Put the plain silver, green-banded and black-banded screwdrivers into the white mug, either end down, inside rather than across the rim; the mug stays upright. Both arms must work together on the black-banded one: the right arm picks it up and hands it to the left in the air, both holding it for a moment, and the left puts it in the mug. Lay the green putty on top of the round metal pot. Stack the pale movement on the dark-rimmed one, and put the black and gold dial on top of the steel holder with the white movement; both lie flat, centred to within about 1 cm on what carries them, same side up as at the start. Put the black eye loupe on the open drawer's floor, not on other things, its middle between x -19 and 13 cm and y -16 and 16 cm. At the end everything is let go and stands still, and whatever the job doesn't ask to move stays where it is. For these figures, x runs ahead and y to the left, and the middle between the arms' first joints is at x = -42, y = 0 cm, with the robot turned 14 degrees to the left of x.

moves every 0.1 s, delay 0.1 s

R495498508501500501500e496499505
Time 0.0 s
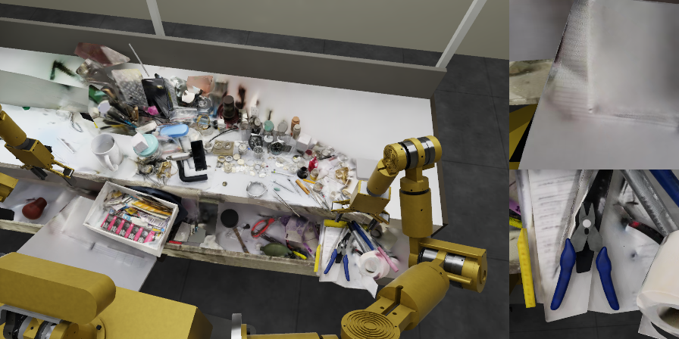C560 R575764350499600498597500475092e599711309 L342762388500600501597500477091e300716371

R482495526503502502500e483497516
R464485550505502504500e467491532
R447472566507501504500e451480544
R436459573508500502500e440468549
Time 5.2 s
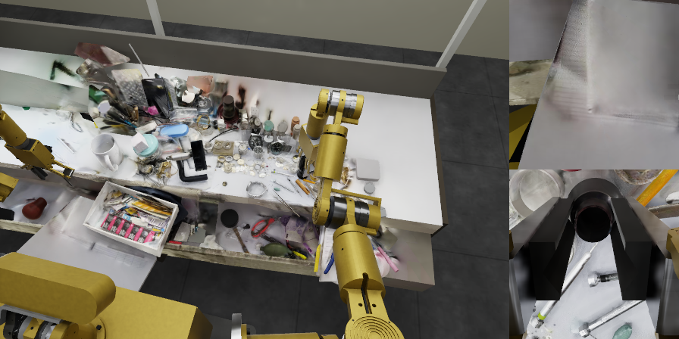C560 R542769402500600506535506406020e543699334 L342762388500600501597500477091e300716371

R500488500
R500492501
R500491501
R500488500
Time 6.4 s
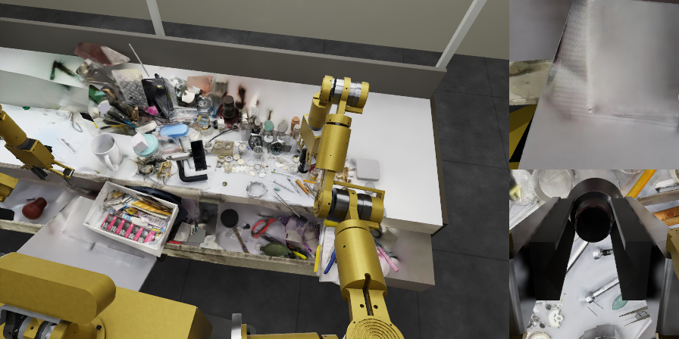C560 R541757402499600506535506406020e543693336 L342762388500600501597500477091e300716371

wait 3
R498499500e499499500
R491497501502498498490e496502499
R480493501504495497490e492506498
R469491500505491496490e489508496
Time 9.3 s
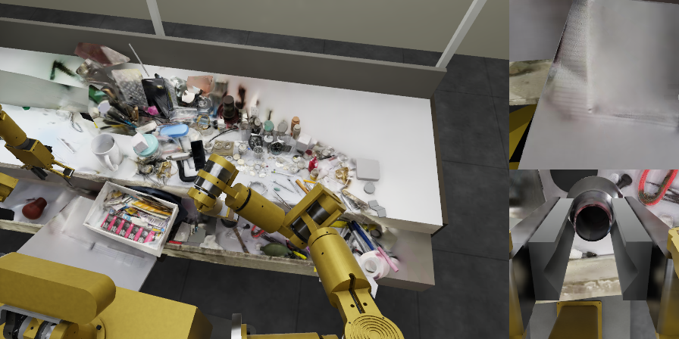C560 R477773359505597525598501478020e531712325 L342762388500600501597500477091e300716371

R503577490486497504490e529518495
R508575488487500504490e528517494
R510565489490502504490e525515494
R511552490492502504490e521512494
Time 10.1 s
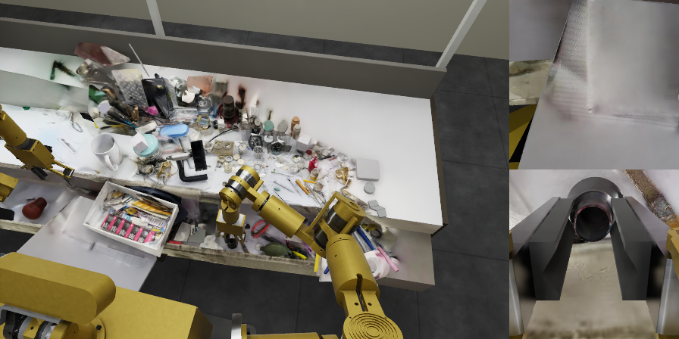C560 R479810353495600503597505478020e545720322 L342762388500600501597500477091e300716371

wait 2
R500505500
R500509500
R500506499
R500505499
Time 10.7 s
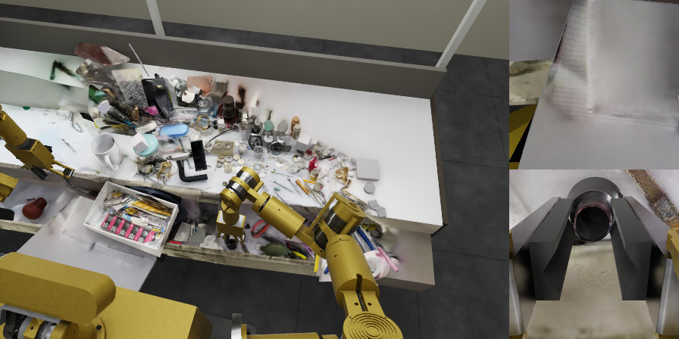C560 R479812353495600503597505478020e545721322 L342762388500600501597500477091e300716371

R500505500
R500503499500500500514
R499501500500500500513
R500501500500500500511
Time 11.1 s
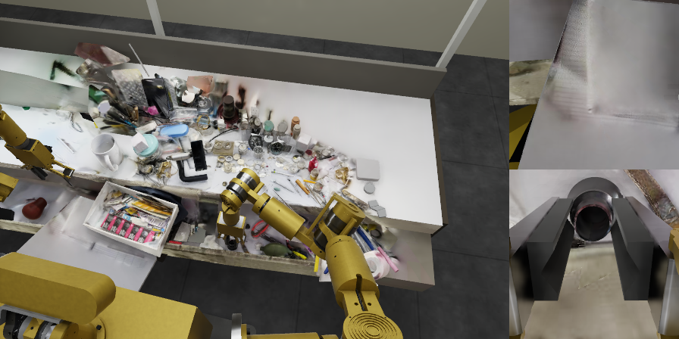C560 R479814353495600503597505478030e545721321 L342762388500600501597500477091e300716371

hold
hold
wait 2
R500494500
R499488500
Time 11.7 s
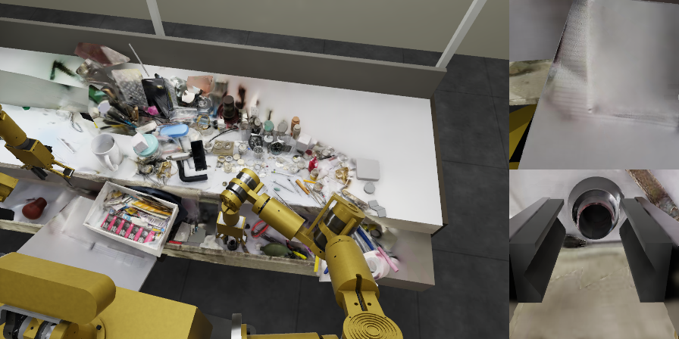C560 R479814352495600503598505478031e544721322 L342762388500600501597500477091e300716371

R499491501
R500492501500500500515
R500491500500500500515
R500489501500500501510
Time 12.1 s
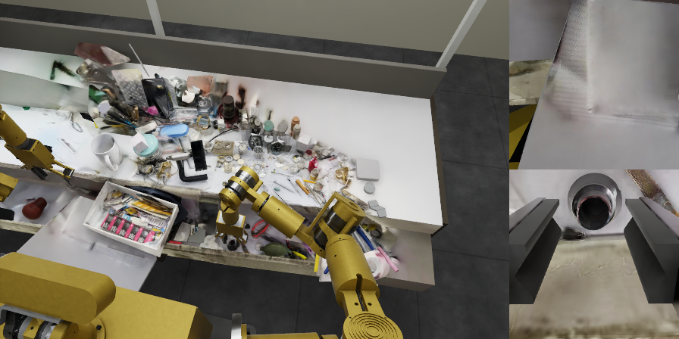C560 R479810352496600503598505479044e545720322 L342762388500600501597500477091e300716371

R500489501
R501494501
R500498501
hold
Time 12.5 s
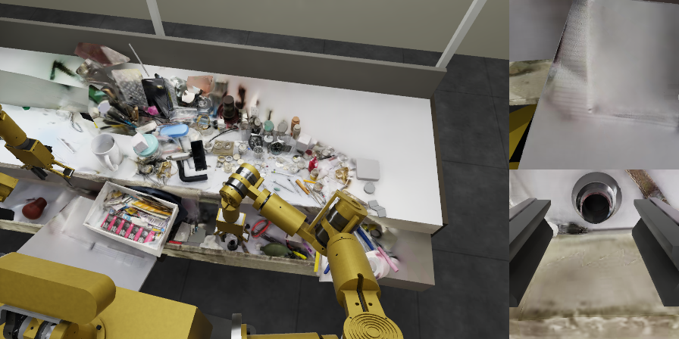C560 R479807352495600503598505479045e545718324 L342762388500600501597500477091e300716371

hold
R499489509502497499500e497492505
R498460529505491498500e491473515
R495427547508485498500e486452523
R492407553510482497500e482438524
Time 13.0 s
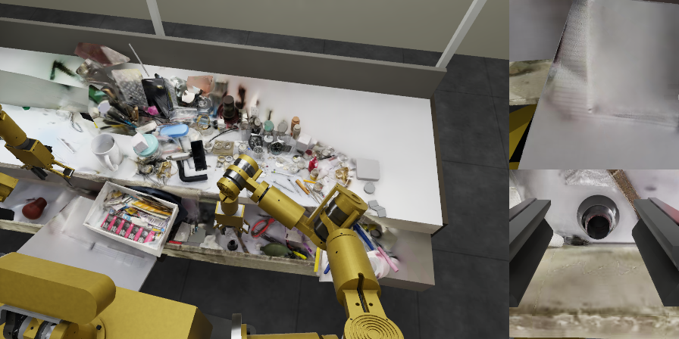C560 R479792362497600508600504492045e542709328 L342762388500600501597500477091e300716371

R492409544509483497500e482439519
R493435526506488498500e488457511
R497471511503495499500e495481504
R499493503
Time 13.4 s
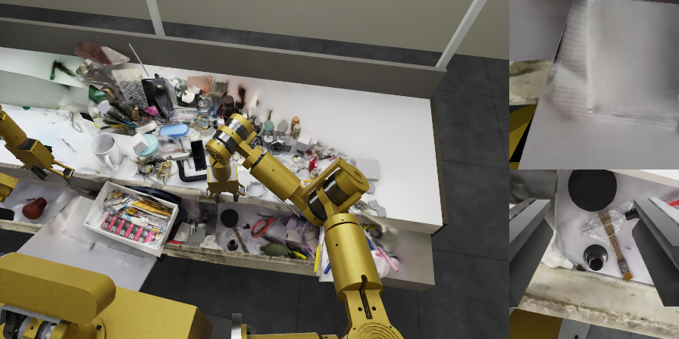C560 R477765374498599516600500510045e538692333 L342762388500600501597500477091e300716371

hold
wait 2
R499501505501498501500e502499500
R497503516503491501500e506495502
R498504529505485501500e510490503
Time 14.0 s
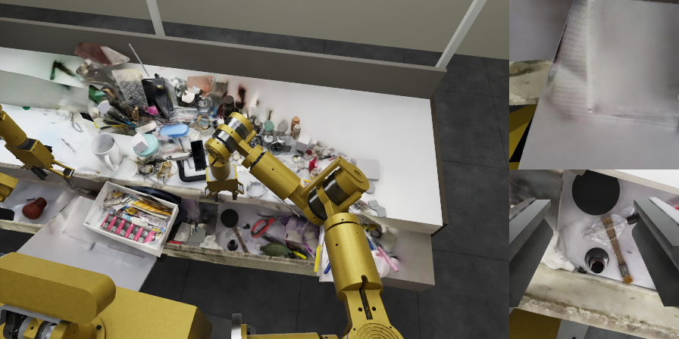C560 R475766377496598517599501517045e539690334 L342762388500600501597500477091e300716371

R500502537506483501500e512488503
R503500536506485501500e512488503
R503499525505491501500e509492502
R504500511502497500500e504496501
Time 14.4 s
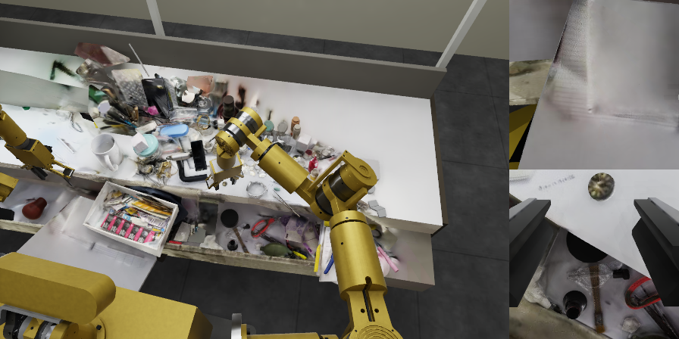C560 R475767390490597524593501538045e542687335 L342762388500600501597500477091e300716371

R502500502
hold
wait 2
R498506504e496502499
R495517509e490507498
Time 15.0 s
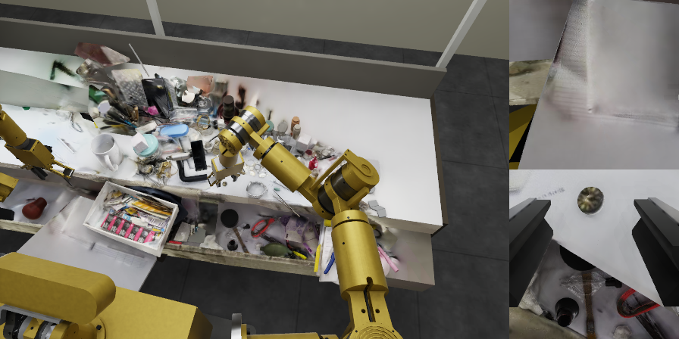C560 R475767391489596524592501538045e542687335 L342762388500600501597500477091e300716371

R494519508e489508498
R496511502e494504499
R498503499
hold
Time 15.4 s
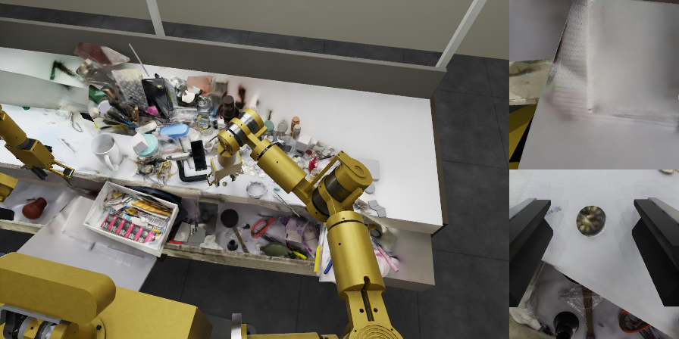C560 R474772393490596524592500538045e540688334 L342762388500600501597500477091e300716371

hold
hold
R499503501500500500481
R498505502500500500481
R498506502500500500487
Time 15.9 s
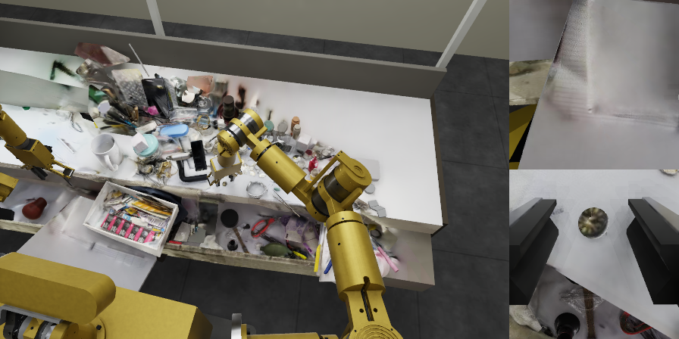C560 R473773394489596524592501538025e540688334 L342762388500600501597500477091e300716371

R498505501
R499504500
R499503500
R500502500500500500488
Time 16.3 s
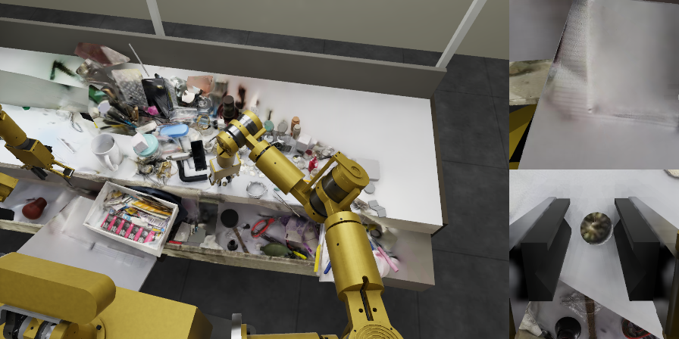C560 R473775394489596524592501538024e539689334 L342762388500600501597500477091e300716371

R500501500500500500488
R500500500500500500492
hold
hold
